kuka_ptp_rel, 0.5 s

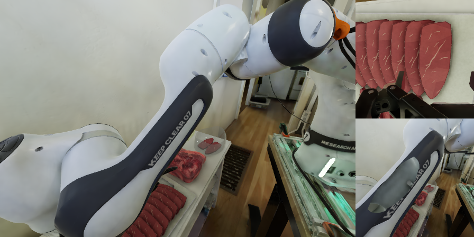R joints 27 69 21 -62 -31 111 70, 548 420 80, -9 -27 -96, 25 93 -29, 88. Camera 322 562 523, 33 -85 -41, -93 -36 1

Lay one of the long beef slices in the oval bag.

PTP_REL {A1 -0.19, A2 2.22, A3 -1.11, A4 -0.66, A5 -0.44, A6 3.50, A7 0.34}
